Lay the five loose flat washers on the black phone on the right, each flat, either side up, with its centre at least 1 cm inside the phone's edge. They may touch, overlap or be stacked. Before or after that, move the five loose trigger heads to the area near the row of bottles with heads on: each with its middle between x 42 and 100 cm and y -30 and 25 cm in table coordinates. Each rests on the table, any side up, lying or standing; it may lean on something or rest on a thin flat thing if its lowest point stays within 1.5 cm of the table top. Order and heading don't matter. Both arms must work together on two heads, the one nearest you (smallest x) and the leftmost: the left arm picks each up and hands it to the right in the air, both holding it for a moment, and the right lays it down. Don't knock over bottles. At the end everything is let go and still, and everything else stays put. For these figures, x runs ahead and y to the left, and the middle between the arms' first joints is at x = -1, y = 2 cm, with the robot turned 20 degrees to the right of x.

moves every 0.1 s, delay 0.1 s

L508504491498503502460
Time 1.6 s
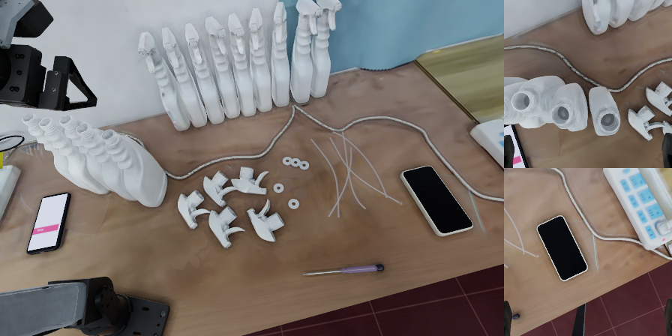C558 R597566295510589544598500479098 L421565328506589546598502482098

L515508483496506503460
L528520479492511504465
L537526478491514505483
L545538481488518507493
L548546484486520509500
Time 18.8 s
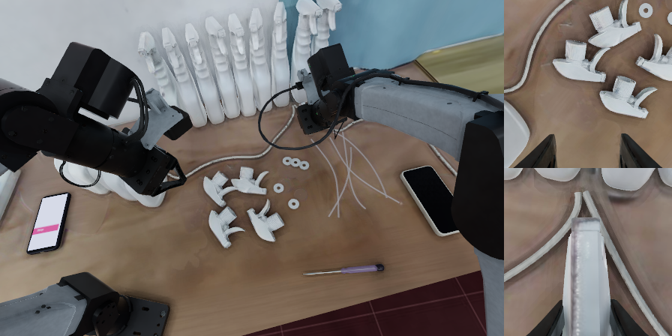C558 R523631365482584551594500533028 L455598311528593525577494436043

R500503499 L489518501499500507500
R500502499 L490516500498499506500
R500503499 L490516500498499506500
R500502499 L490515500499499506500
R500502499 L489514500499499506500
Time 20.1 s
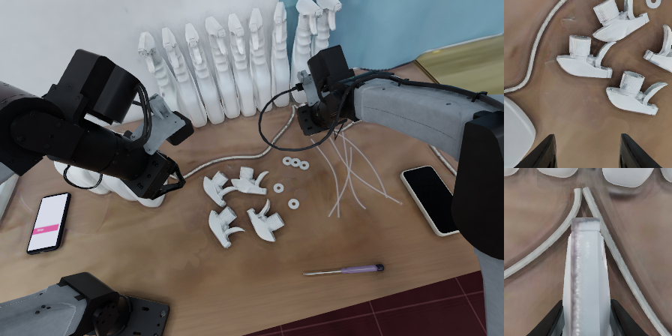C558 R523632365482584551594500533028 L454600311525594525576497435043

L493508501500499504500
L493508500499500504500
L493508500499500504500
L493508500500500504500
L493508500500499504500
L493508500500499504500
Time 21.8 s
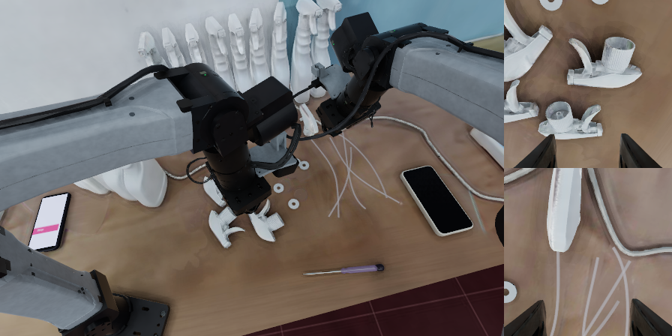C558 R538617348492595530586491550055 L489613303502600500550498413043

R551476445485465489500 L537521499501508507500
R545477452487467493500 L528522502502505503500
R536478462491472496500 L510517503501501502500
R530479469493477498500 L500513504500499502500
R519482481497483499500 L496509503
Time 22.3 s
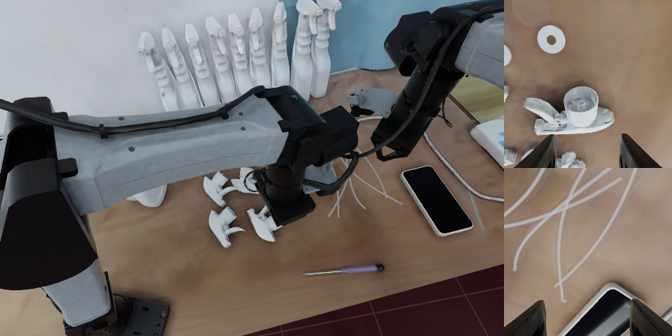C558 R558613328500600503561498579055 L502622301495600497541499409043

R513484489499489499500 L495510502499499503500
R504491495500494500500 L494510500499499504500
R500496497501497500500 L495509500499499503500
R500496498 L494508501499499503500
R500495497 L494508501500499503500
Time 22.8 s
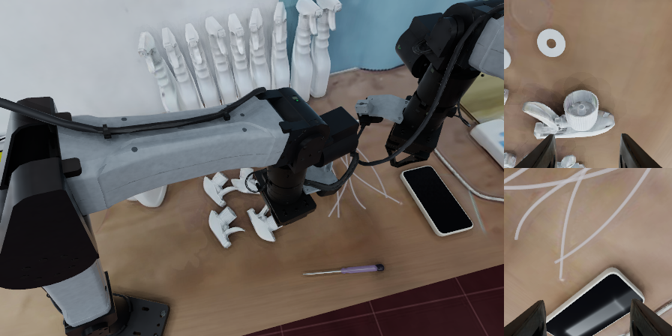C558 R561613324501600498551501586055 L502622301495600497541499409043

R500493499 L495508501500499503500
R500492499 L495507501500499503500
R500492499 L495507501500499503500
R501492499 L495507501500499503500
R501492499 L495507501500499503500
R500492499 L495507501500499503500
R500492499 L495507501500499503500
R500492499 L496506501
R501492499 L497505501
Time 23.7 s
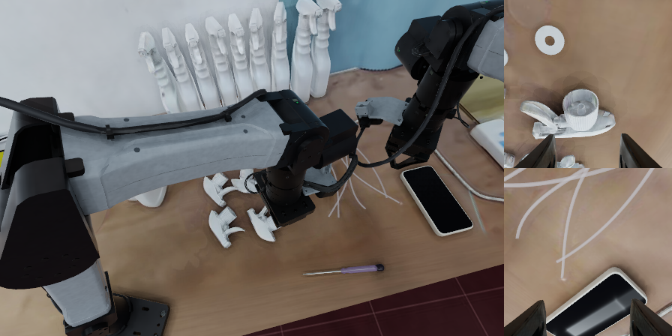C558 R561613324501600498551502586055 L501623300494600496541499409043

R501492499 L498502501
R500492499 L498501501
R500492499 L498501502
R500492499 L498501501
R501492499 L499501501
R501492499 L499501502
R500492499 L499501502
R500492499 L499501502
R500492499 L499501502
R501493499 L499501502
R501492500
R500493499
R500493499
R500493499
R501493500 L499508501
R501493500 L498517501
R500494500 L496524500
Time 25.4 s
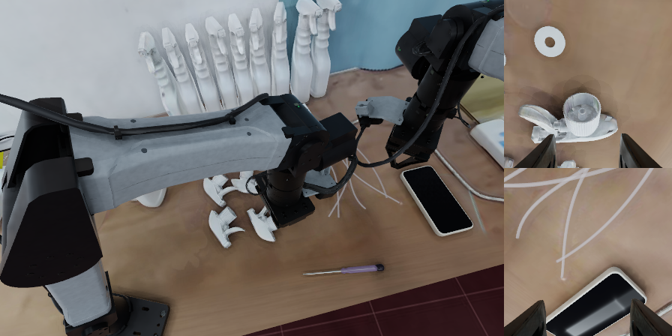C558 R561613324501600498551501586055 L501626301493600497542500409043

R500495499 L495528499499499502500
R500495499 L496524499
R501495499 L496519499
R501496500 L498508500500499500500
R500496499 L500501501500500499500
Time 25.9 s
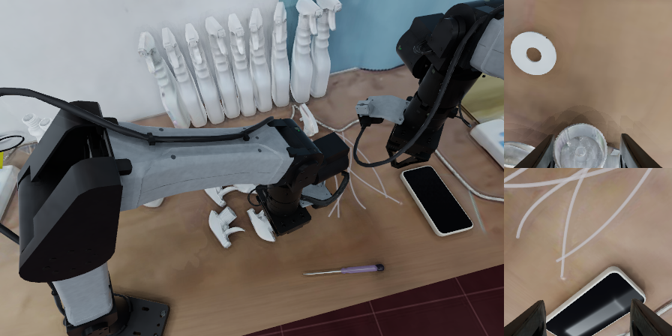C558 R561613324501600499551501586055 L500636300492600496542500409043

R500496499 L499500501
R501496499 L498502500500500500500
R501496500 L498502500
R500496499
R500496499
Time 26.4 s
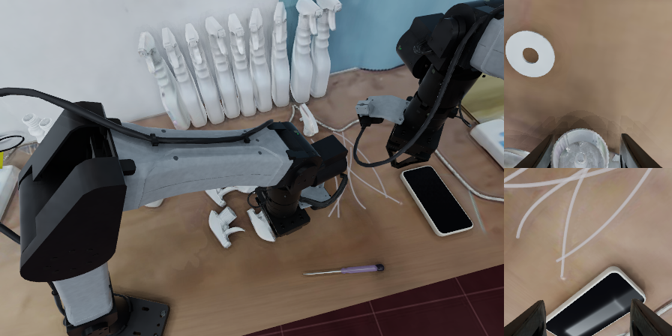C558 R561612324501600499551501586055 L500637300492600496542500409043

R500496500
R501496499
R501496500
R501496499
R500496499
R500496499
R500496500
R500496499
R501496500
R501496499
R501496500 L500500500499500500475
R500496499 L500500500499500500475
R500496499 L500500500500500500488
R500496500 L500500499500500500489
R501496500 L500500499500500500489
R491487499505507501500 L503478501501500498490
R481477498510513503500 L506457502502500496490
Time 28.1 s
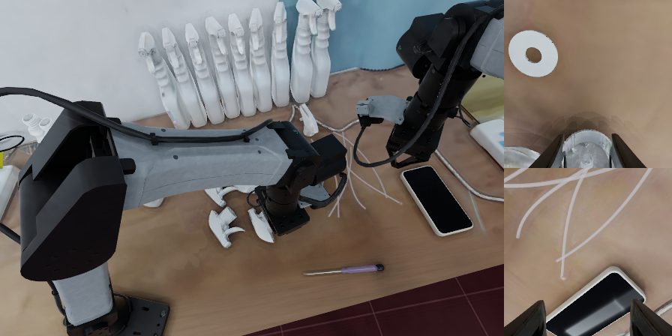C558 R561612324501600499551501586055 L500637300492600496543500410030

R469471499515526507500 L507437507498489492490
R461470498517536510500 L510423512495478486490
R456472497515546516500 L509431516490464484490
R454474495513552521500 L510445515486455483490
R453474496511555528500 L509463512481450485490
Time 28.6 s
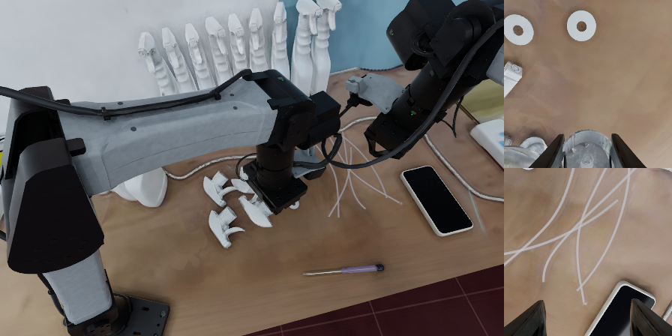C558 R548602325495597523576489564055 L498620305497599487562492422030

R453473495509555532500 L508470509477448487490
R453473495506554538500 L508475508475448489490
R452473494503552542500 L507479507473448490490
R451475493498548545500 L508479508470449490490
R451477493495545548500 L507478507468450491490
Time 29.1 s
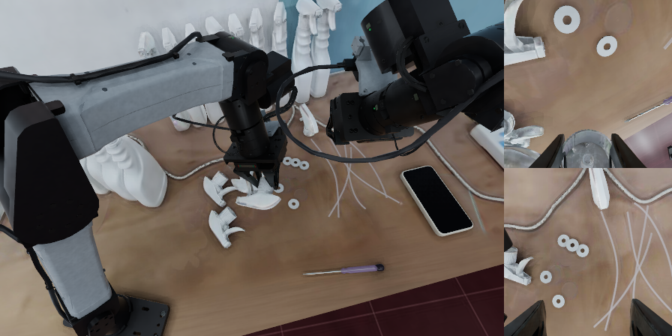C558 R528590325477584549597521509055 L496615313522592468594471482030

R455485497493541545500 L506478507465451491490
R460492499492537541500 L506478507463452492490
R465511501491528529500 L506476508460454491490
R470526502490520518500 L506475510459455491490
R481525504492513509500 L506473510456458490490
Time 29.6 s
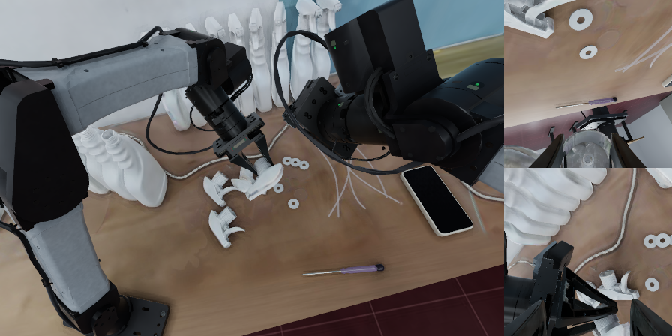C558 R509584325460568561570566473055 L495611320553574459580471552030

R488523505494508504500 L505472510454459489490
R496519504495505501500 L505471509456465488490
R499515504496503500500 L504469507458470489490
R499515503496502499500 L505469505464477489490
R499515503497501499500 L504472503469482490490
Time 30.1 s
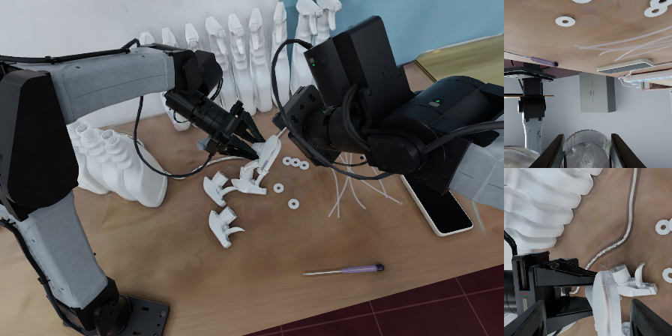C558 R506588326460568561563569465055 L494607327579549463543500590030

R499514503497501499500 L504476499477488492490
R499514503497501499500 L505479496483493493490
R499513503497501499500 L505486494490497496490
R499513503497501499500 L505493494494499498490
R498513503497501499500 L504493495497500498490
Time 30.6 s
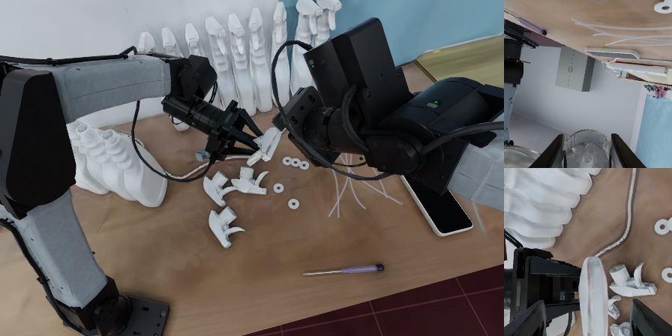C558 R506588326460568561563569465055 L495606328585538464530519593030

R498513503497501499500 L504492495497500497490
R498513503497501499500 L504492494498501497490
R498513503497501499500 L504492494498501497490
R498513503497501499500 L504492494498501497490
R499510502 L504492494498501497490
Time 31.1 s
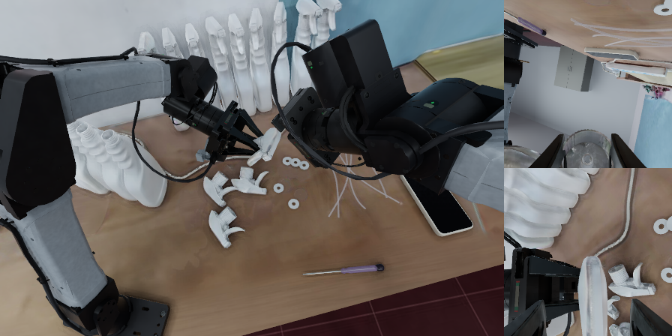C558 R505589326460569560564568464055 L495606328585538464530520593030

R500504502 L504491494498501497490
L504491495498501497490
L504492495498500497490
L504492496499500497490
L503491495498500497490
L503489496498501497490
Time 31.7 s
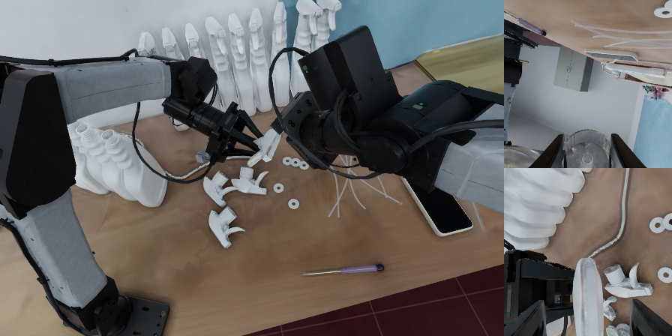C558 R505591326461570559564567462055 L495607328585538465530521593030

L503489496499501497490
L504489497500501496490
L505489498500501496490
L505489497500501496490
R492506500 L504489497500501496490
R484512500501500501500 L504489497500501496490
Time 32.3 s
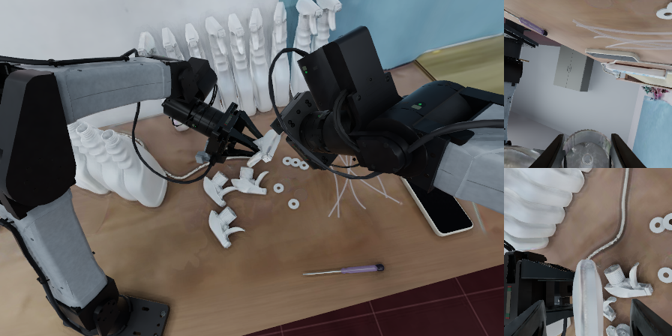C558 R505591327461570559564567462055 L494607328585538464529522593030

R481521500501500501500 L504489497500501496490
R480527498 L504489498500501496490
R484526498499499499500 L504489498500501496490
R487522498499499500500 L505490498500501496490
R493510500 L505490497500501496490
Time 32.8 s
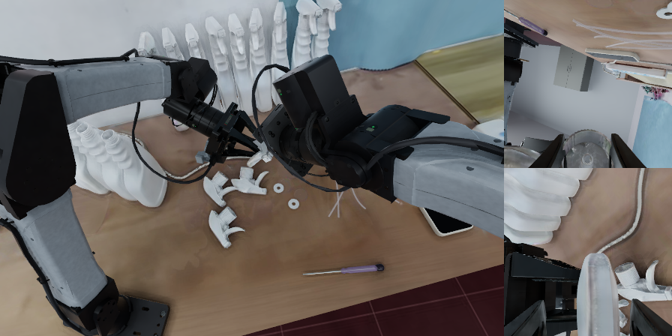C558 R497598328457568560562570465055 L495607328585538464530522593030

R497502500501499500500 L505490497500501496490
R500502500501499499500 L504490497500501497490
R502505499500500499500 L504490497500501497490
R503507498 L504490497500501497490
R503506498 L504490498500501497490
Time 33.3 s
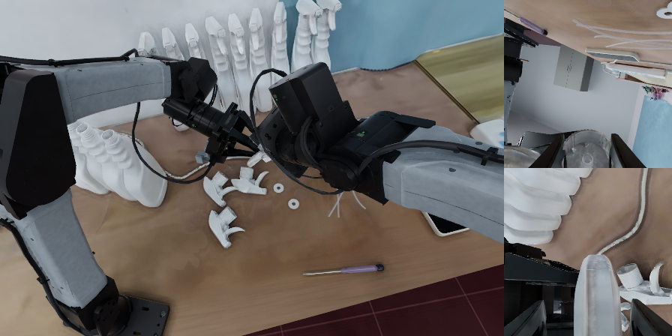C558 R496600328457567560561571465055 L495607328585538464530522593030

R502504499 L504490498500501497490
R502504499 L504490498501501496490
R501504499 L504490498501501496490
R501504499 L504490498500501497490
R501504499 L504490497500501497490
R502504499 L504490498500501496490
R502504499 L504490498500501496490
R502504499 L504490498500501496490
R502503499 L504490498500501497490
R502503499 L504490498500501497490
R501502499 L504490499501500497490
R501502499 L504491499501500497490
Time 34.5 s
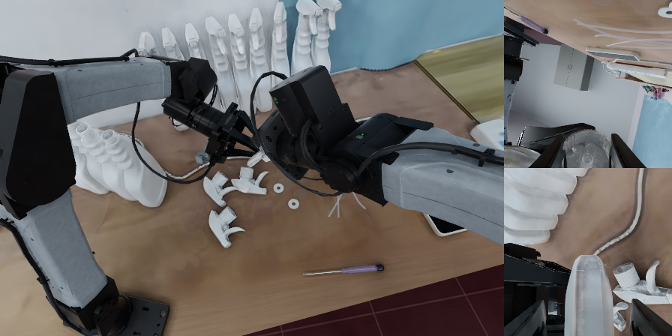C558 R496601328457568560562570465055 L495606328585538464530522593030

R501502499 L503491498
R501502499 L502491497
R501501500 L502491497
L502491497
L502491497
L502491497
L502491497
L502491497
L502492498
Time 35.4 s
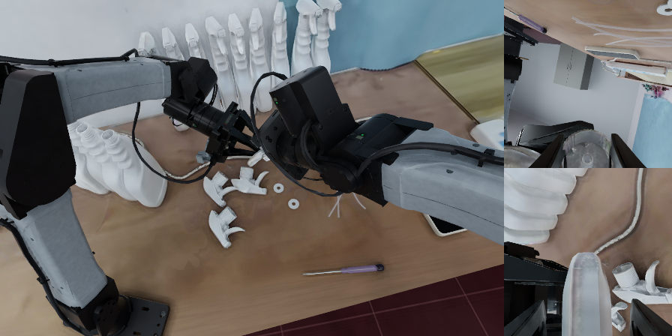C558 R496601328457568560562570465055 L495606328586537464530521593030

L502492498
L501492498
L501492498
L501492498
L501492498
L502492498
L501493498
L501493498
L501494498
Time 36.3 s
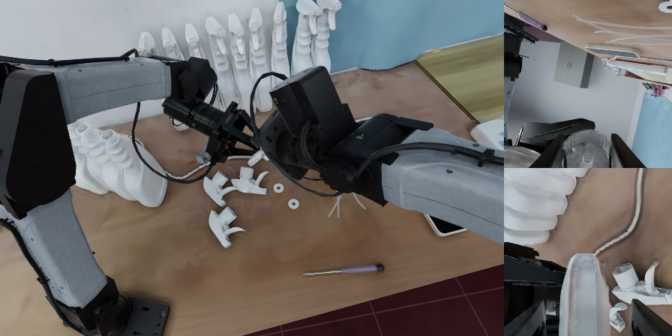C558 R496601328457568560562570465055 L495606328586536464530522593030

L501494498
L501494498
L501494498
L501494498
L501495498
L501497498
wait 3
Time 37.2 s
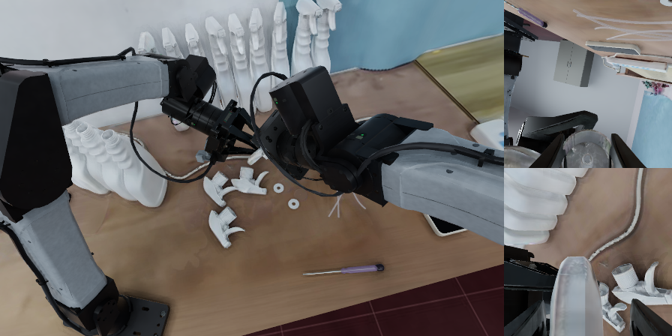C558 R496601328457568560562570465055 L495604328586536465530521593030

R500501499500500500461
R500500500500500500461
R501501499500500500481
R502502499499500499487
R502502499499500499487
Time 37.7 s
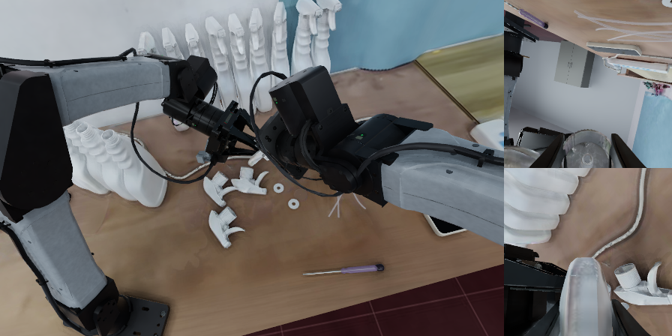C558 R496600328457567560562571466030 L495604327586536464530521593030

R501502499499500499487
R501502498
R501502499
R501502499
R501502499
R501502499
R501502499
R501502499
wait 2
L500499501500500500514
L500499501500500500514
L500499501500500500510
R498493502502500502490 L500501502
R498492502502500502490 L499502502
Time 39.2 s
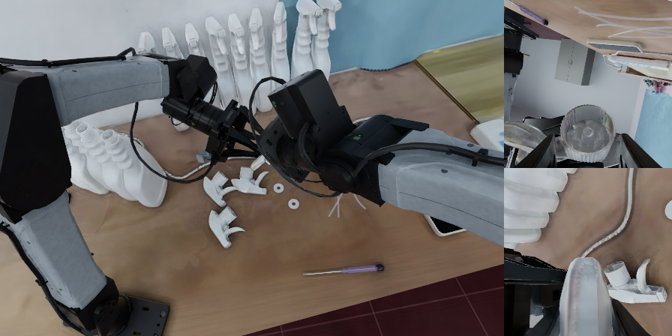C558 R497603327458570558564568464030 L495603327587535464530521593043

R498492502502500502490 L499503502
R507475505505498502490 L486498510504501503500
R517457508507497503490 L474493517508502506500
R530468526509493494490 L476498517521513509500
R536476543511490488490 L481513515532523513500
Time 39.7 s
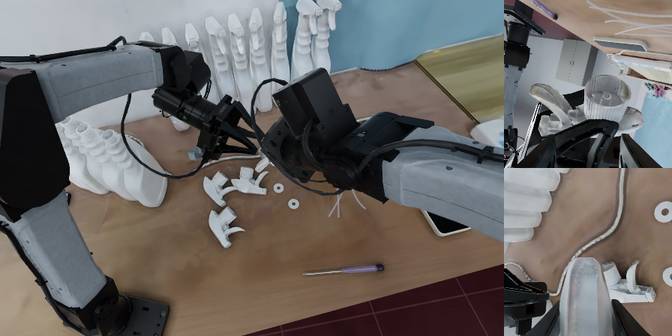C558 R500603328460572556567565464030 L492597327585537462531523592043

R539488556513485481490 L487531510538533518500
R539506560511481475490 L487541508541537523500
R543516561509479471490 L489539507544540524500
R546512563510478470490 L489534508545541525500
R547507565510477469490 L486537508543541527500
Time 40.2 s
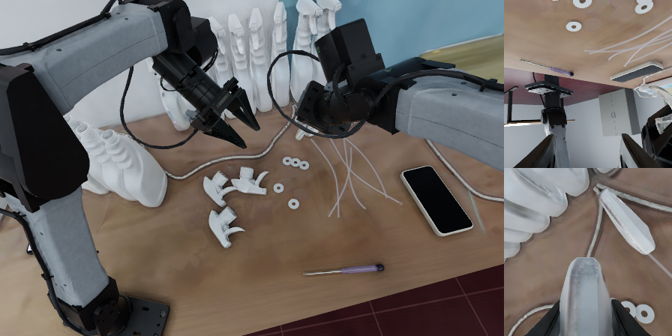C558 R520607350474578558587544479030 L489598329562569461561489578043

R548505566508477469490 L483539506540541529500
R547510565506476470490 L481536508540541530500
R547515563505476471490 L480529510540541530500
R536523552505480478490 L479525511539540531500
R525528542506483484490 L479523512539540531500
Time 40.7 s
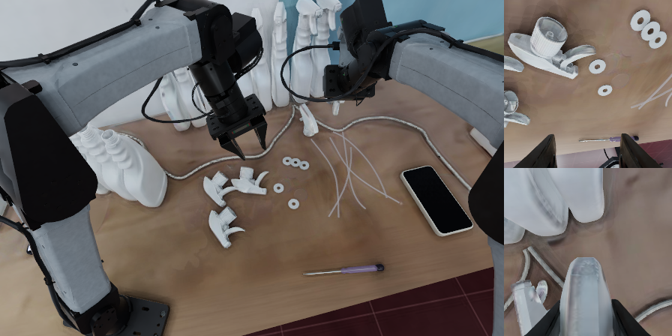C558 R539616375490583554599509505030 L489608327524595481594482530043

R507534520503487492490 L478523513536536531500
R494535507501491497490 L478522513533532531500
R492521500501495500490 L479524514526525527500
R493512498500497502490 L481526514521519524500
R495509499 L481524513512510518500
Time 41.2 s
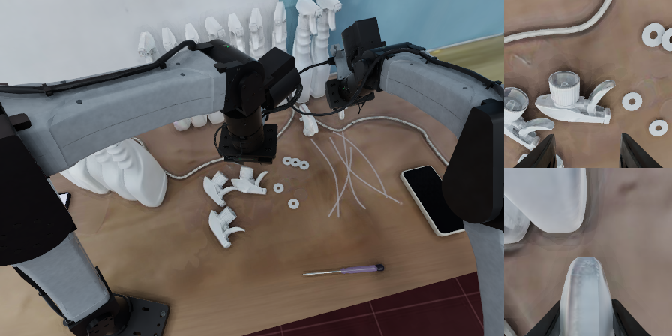C558 R543629381492584554598498518030 L488617328499599515599504486043

R495507501500499502490 L483521510506504513500
R496507500 L486517509504502510500
R496506500 L488516508502501509500
R496504500 L489514507502501509500
R495504500 L490513507502502509500
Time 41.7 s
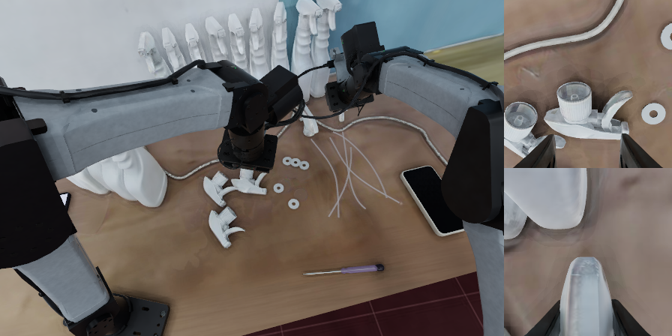C558 R543631381492584554598497518030 L486622328494598520598510482043

R496504500 L490513507502502509500
R495504500 L490512507502502509500
R495504500 L490513507502501509500
R496504500 L490513507502501509500
R496503500 L490512507502501509500
R495504500 L490513507502501509500
R495504500 L490513507502501509500
R496504500 L490512507502501509500
R495504500 L490513507502501509500
R495504500 L490513507502501509500
R496504500 L490513507502501509500
R495504500500499503526 L486521512502501509500
R495504500500499503526 L482529517502502508500
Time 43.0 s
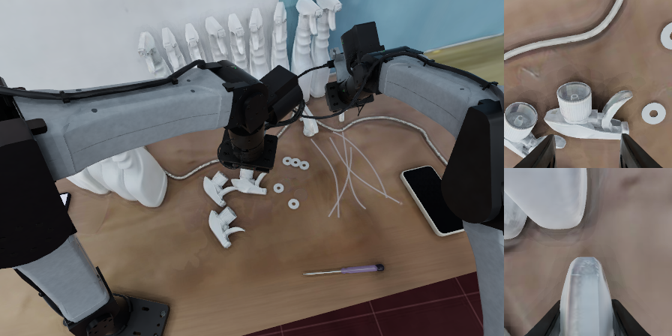C558 R543631381492584554598497518033 L487622329494598520598510481043

R496504500500499503517 L480538517501501508500
R496504500 L479542515499501509500
R496504500 L482538512499501509500
R496503500 L483534510500501509500
R496503500 L487523507501501507500
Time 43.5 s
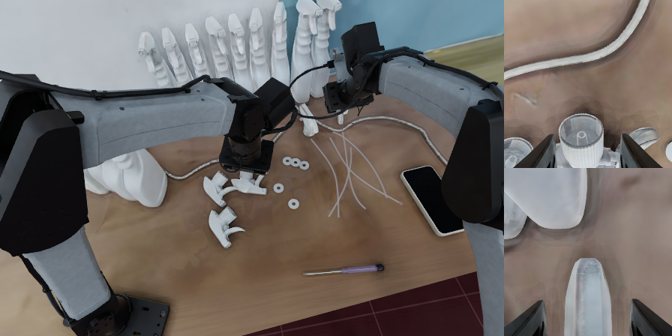C558 R543631381492584554598497518054 L484632333493597522597511480043

R496503500 L490515506502500506500
R495503500 L490514504501500507500
R495503500 L489516502500500508500
R496503500 L489516502500500508500
R496503500 L489515502500500508500
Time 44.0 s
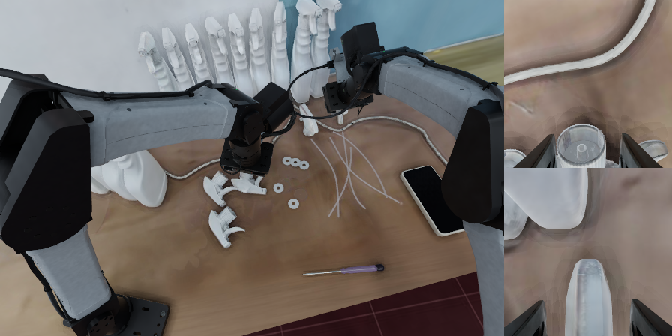C558 R543631381492583554598498518054 L484634334493597522597512480043

R496503500 L490514502500500507500
R496503500 L490513502500500507500
R497503500 L490514502500500507500
R497503499 L490513502500500507500
R498503499 L490513502500500507500
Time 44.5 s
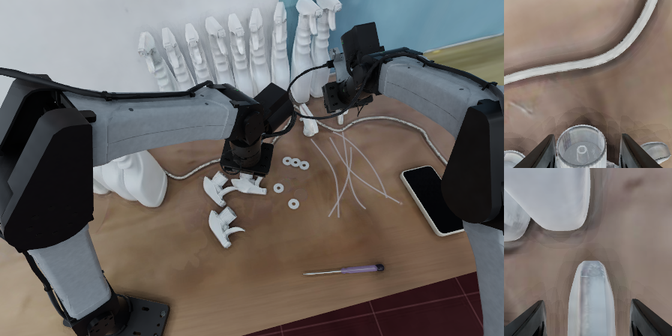C558 R543631381491583555598499519054 L484634334493597522597512480043

R499502500 L490513502500500507500
R499502500 L490513502500500507500
R499502500 L490513502500500507500
R499502500 L491511502500500506500
R499502500 L493506501500500504500
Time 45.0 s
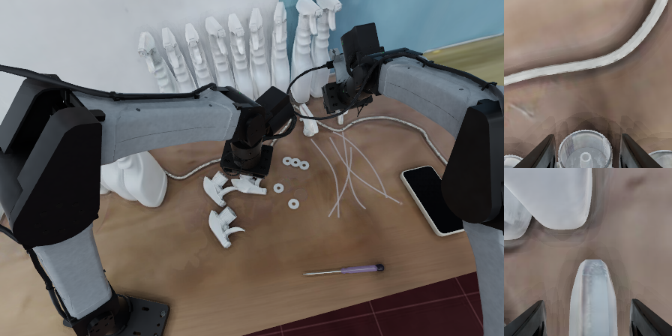C558 R542631381490583554598499519054 L483636334489597522597515480043

R499502500 L496502501
R499502500 L498501501
R499502499 L498501500
R499502499
hold
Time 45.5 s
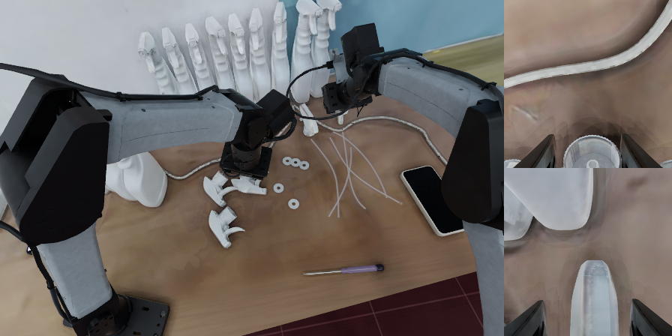C558 R542632381490583554598499519054 L482637334487597522596517480043

hold
hold
L499501500500500500475
L499501500500500500475
L500500501500500500488
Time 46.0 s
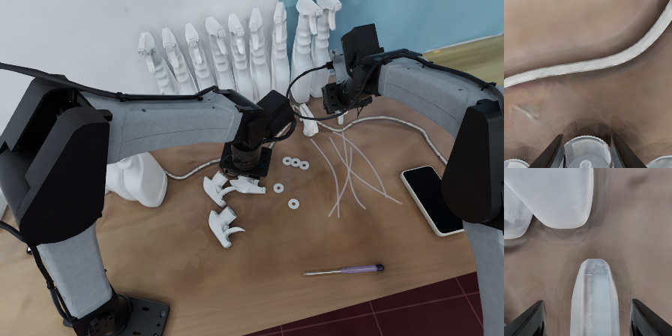C558 R542632381490583554598499519054 L482637334487597522596518480031

L499500501500500500488
L500500501500500500488
R500475502502500500500 L502479503502500498490
R500450504504500500500 L505459506503500497490
R506432494503496497500 L509451517500511496490
R512418489504492493500 L517446531499521492490
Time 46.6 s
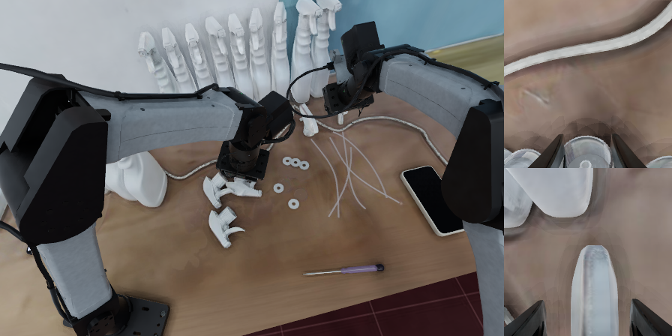C558 R543630379491586550598499519054 L480635332483597518595521478031

R520431462496483487500 L520455541498534491490
R525437447494476484500 L521469543497545492490
R529442438493470484500 L524485543498552493490
R531454432490466485500 L525494543500556494490
R530463431487464487500 L526498543502558494490
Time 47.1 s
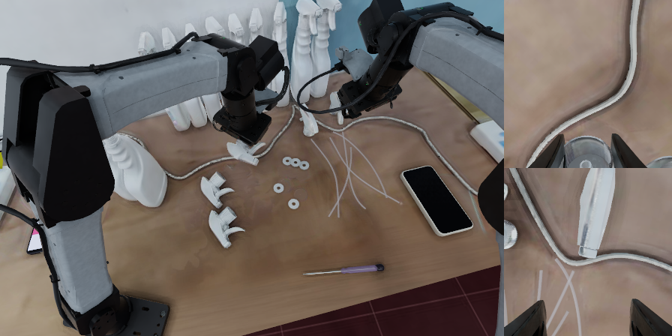C558 R549616357495595530590491543054 L484623349497598520579514440031

R527468430486462489500 L527497544505559494490
R524470437488463492500 L525505538507554494490
R522471444490466495500 L524512534508549494490
R519478457494472497500 L517522516504535496490
R516485466496477498500 L513529503501524498490
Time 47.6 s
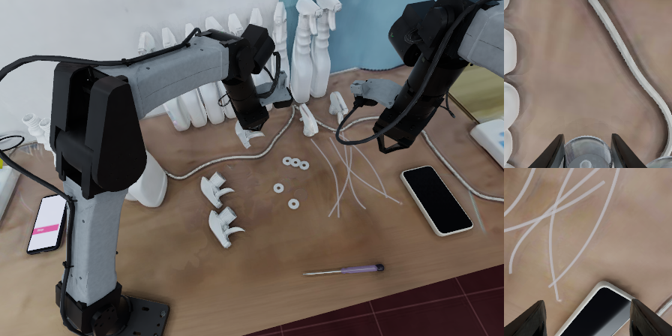C558 R559611330500600503564498577054 L490630365512597521530516406031

R508491481499485499500 L509521497500513499490
R502494493502490500500 L507515494499506499490
R500495498503495500500 L507507496499503498490
R501495499502497500500 L508501498499502497490
R501492499502497500500 L508499498499502497490
